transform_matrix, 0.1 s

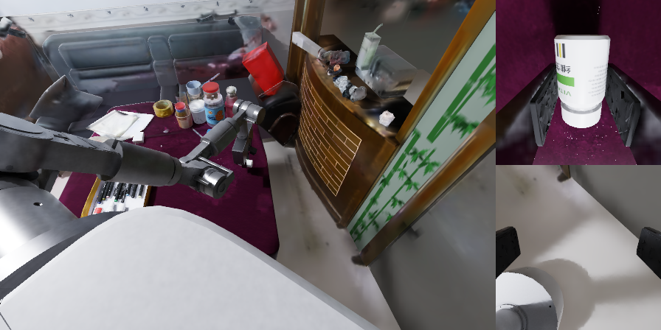R 361 -369 52, 43 1 -90, -2 -100 -1, 94. L 632 458 63, 9 -1 -100, -93 -36 -8, 32. Base. Head 34 49. Camera 50 36 870, 54 38 -75, 57 -82 -1
right matrix: 0.902 -0.018 0.430 0.361 -0.022 -1.000 0.006 -0.369 0.430 -0.015 -0.903 0.052; gripper: 0.094
left matrix: 0.354 -0.931 0.086 0.632 -0.935 -0.356 -0.006 0.458 0.036 -0.078 -0.996 0.063; gripper: 0.032
base: 0.000 0.000 0.000
head: 0.602 0.848

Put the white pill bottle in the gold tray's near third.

right matrix: 0.902 -0.018 0.431 0.361 -0.022 -1.000 0.005 -0.370 0.431 -0.015 -0.902 0.052
left matrix: 0.525 -0.848 0.081 0.606 -0.849 -0.528 -0.028 0.487 0.067 -0.053 -0.996 0.060; gripper: 0.021
head: 0.600 0.848
